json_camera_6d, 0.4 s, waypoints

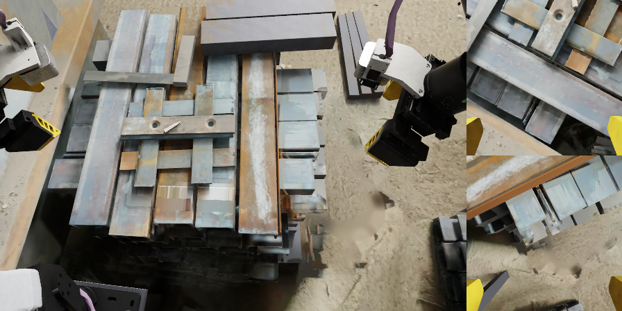R 215 -52 439, -32 24 92, 44 -82 36, 93. L -298 -73 478, 40 18 90, 48 80 -37, 94. Camera 554, -5 -41 -91
{"right": {"position": [0.215, -0.052, 0.439], "rotation": [-0.841, -0.519, -0.154, 0.440, -0.821, 0.365], "gripper": 0.093}, "left": {"position": [-0.298, -0.073, 0.478], "rotation": [0.783, -0.575, -0.235, 0.475, 0.799, -0.369], "gripper": 0.094}}

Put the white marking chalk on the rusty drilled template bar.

{"right": {"position": [0.215, -0.052, 0.439], "rotation": [-0.841, -0.519, -0.154, 0.440, -0.821, 0.364], "gripper": 0.094}, "left": {"position": [-0.298, -0.070, 0.473], "rotation": [0.779, -0.579, -0.239, 0.467, 0.791, -0.394], "gripper": 0.094}}
